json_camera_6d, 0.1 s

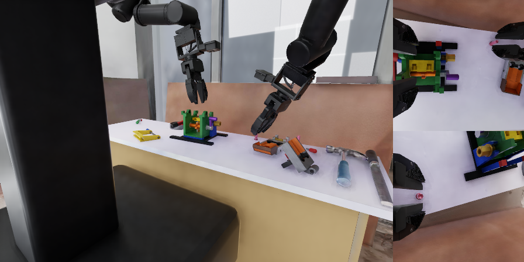R 239 1 789, -35 74 57, 74 -16 65, 24. L 12 -119 812, 20 97 11, -51 20 -84, 40. Camera 231, 0 -97 -25
{"right": {"position": [0.239, 0.001, 0.789], "rotation": [-0.579, -0.650, 0.493, 0.739, -0.161, 0.655], "gripper": 0.024}, "left": {"position": [0.012, -0.119, 0.812], "rotation": [0.836, -0.110, -0.537, -0.511, 0.195, -0.837], "gripper": 0.040}}

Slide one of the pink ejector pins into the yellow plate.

{"right": {"position": [0.238, 0.001, 0.789], "rotation": [-0.578, -0.652, 0.491, 0.739, -0.163, 0.654], "gripper": 0.022}, "left": {"position": [0.012, -0.119, 0.812], "rotation": [0.837, -0.110, -0.536, -0.511, 0.195, -0.837], "gripper": 0.041}}
